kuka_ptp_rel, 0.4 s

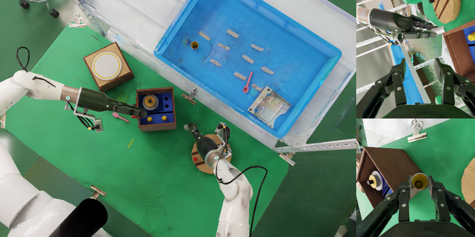R joints 103 -51 -81 66 -74 -57 119, 517 -73 142, 29 56 -78, -9 -79 -61, 29. L joints -74 24 73 -70 10 59 134, 434 102 258, 40 -88 -26, 19 35 -92, 50. Camera 329 -141 1539, 13 10 -99, 60 -80 0

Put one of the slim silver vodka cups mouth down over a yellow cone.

R: PTP_REL {A1 -0.50, A2 4.62, A3 3.42, A4 0.40, A5 9.57, A6 -4.99, A7 2.69}
R: GRIP(15.5)
L: PTP_REL {A1 -14.55, A2 0.39, A3 2.46, A4 0.39, A5 12.70, A6 7.09, A7 -7.76}
L: GRIP(49.4)
